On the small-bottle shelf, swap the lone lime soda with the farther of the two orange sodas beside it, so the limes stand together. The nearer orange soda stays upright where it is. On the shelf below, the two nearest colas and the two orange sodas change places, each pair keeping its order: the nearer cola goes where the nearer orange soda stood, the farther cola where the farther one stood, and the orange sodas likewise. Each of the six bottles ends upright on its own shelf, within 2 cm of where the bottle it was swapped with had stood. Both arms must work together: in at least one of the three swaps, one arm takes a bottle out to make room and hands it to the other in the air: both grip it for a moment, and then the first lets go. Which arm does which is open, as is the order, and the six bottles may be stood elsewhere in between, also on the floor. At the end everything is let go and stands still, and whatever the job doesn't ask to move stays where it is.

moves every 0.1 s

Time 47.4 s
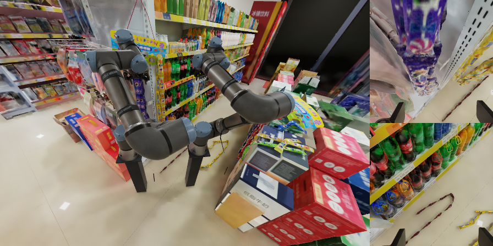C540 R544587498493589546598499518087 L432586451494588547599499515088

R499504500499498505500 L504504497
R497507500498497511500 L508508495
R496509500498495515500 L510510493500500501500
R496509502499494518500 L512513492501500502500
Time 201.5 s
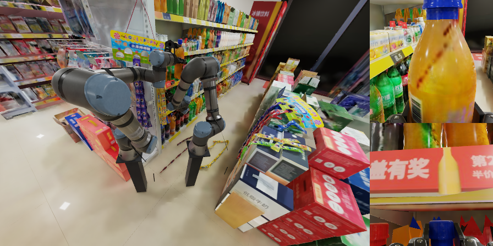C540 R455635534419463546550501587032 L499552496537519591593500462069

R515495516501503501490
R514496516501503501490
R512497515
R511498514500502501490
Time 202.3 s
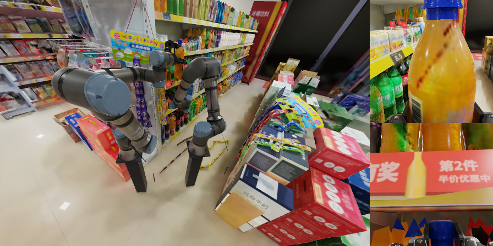C540 R460634541421463550553500585032 L499552496537519591593500462069

R506498508
R505498508
R505497508
R505497507501501501490
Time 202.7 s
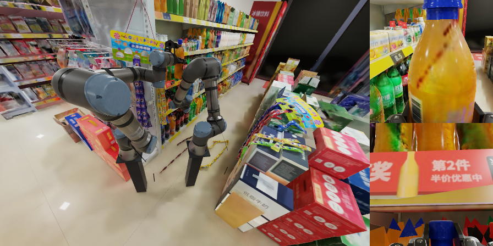C540 R462634543422463551554501584032 L499552496537519591593500462069

R505497507
R503497505
R503498504
R502499503501501501490
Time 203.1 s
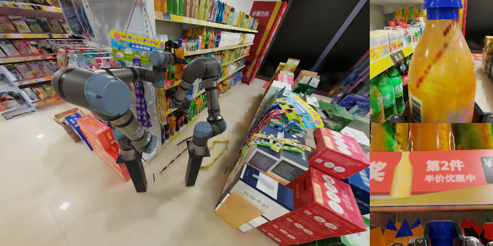C540 R462634544423462551555501584032 L499552496537519591593500462069

R502500503
R502500503
R502500504
R502500503
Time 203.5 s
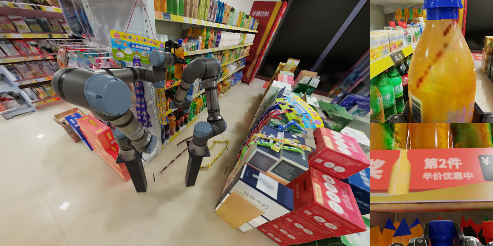C540 R463635545423462551555501583032 L499552496537519591593500462069

R502500504501500501490
R502500503
R502500502
R501500501
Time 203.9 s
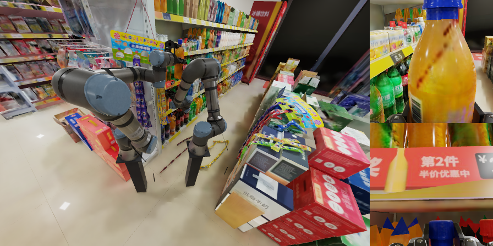C540 R463635545423461551555501583032 L499552496537519591593500462069

R501501501
R501502500
R501503500
R501503500
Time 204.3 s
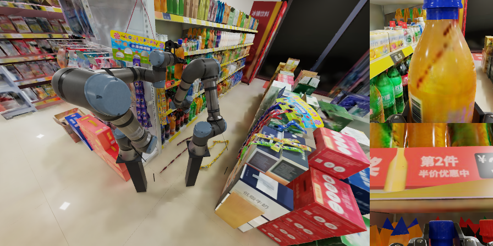C540 R463635546423461551555500583032 L499552496537519591593500462069

R501503500
R501502500
R501502500
R501502500
R501502500
R501502500
R501502500
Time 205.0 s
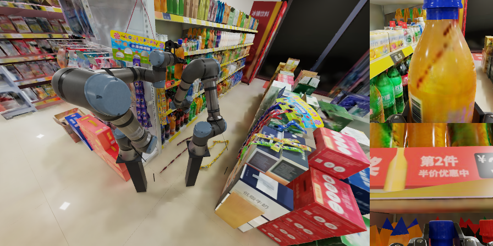C540 R463635546423460551555500583032 L499552496537519591593500462069

R501502500500500500518
R501502499500500500518
R501502499500500500518
R501502499500500500518
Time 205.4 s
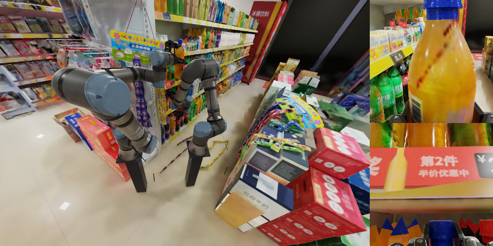C540 R463635546423460551555500583038 L499552496537519591593500462069

R500502499499500500518
R500501500
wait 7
R504499497
R507499495
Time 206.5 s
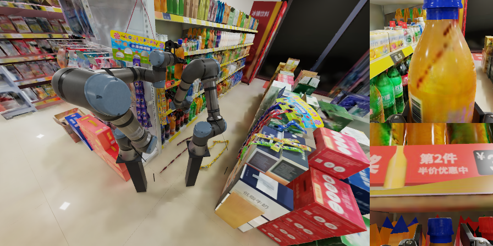C540 R463636545423461551555501583050 L499552496537519591593500462069

R512499492500500499500
R515498490
R517498492500500498500
R519498493
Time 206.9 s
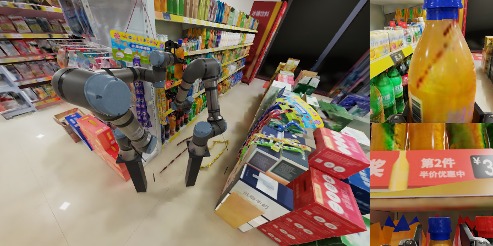C540 R466636544423462551555501583050 L499552496537519591593500462069

R518498501
R517498507499501499500
R515498512
R513498515
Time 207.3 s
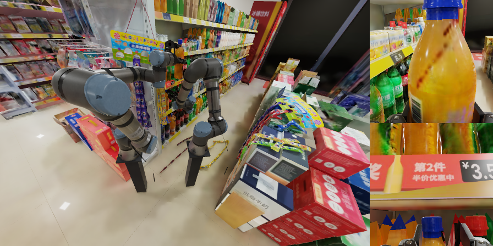C540 R470636544423463552556501583050 L499552496537519591593500462069

R509498513
R507498513
R506500513500501500500
R506500513
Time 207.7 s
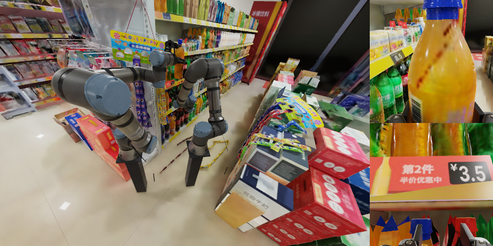C540 R472636548423463552556501583050 L499552496537519591593500462069

R506500512
R506500512
R506500511
R505500510501501500500
